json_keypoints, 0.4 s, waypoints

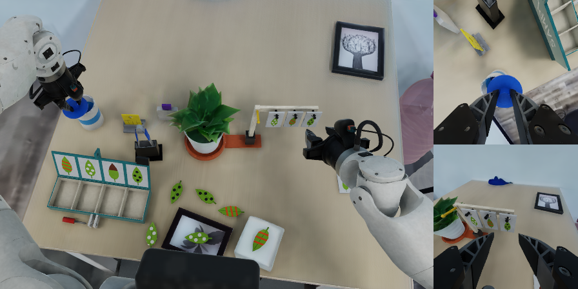R 465 -214 182, 74 30 -60, 33 -94 -6, 45. L 500 420 131, 0 0 -100, -86 50 0, 22. Camera 20 -25 988, 43 6 -90, 13 -99 0
{"right": {"points": [376.1, -250.1, 253.9, 454.5, -183.2, 184.3, 476.3, -244.5, 180.5]}, "left": {"points": [500.6, 420.9, 251.0, 482.5, 430.9, 131.0, 518.4, 410.0, 131.1]}}

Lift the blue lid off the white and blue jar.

{"right": {"points": [376.2, -250.2, 254.0, 454.8, -183.8, 184.4, 476.2, -244.2, 180.7]}, "left": {"points": [455.7, 442.7, 246.9, 447.9, 447.5, 126.8, 465.1, 437.3, 127.0]}}
